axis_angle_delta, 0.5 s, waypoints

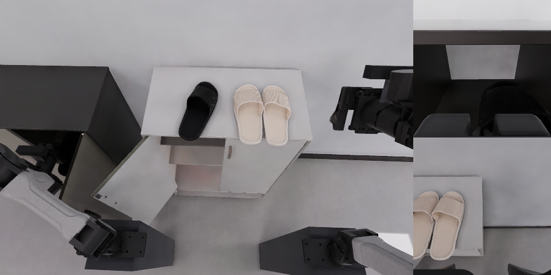R 298 -305 211, 74 0 -68, 0 -100 0, 73. L 366 649 -134, 99 -1 -13, -1 -100 0, 2. Camera -33 37 736, 46 3 -89, 4 -100 -1

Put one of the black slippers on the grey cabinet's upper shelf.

right position: 0.0 0.0 0.0; rotation: 0.12 -0.99 0.00 0.1; gripper: 7.4
left position: 11.4 -2.0 -7.0; rotation: -0.67 0.42 -0.61 3.4; gripper: 0.0
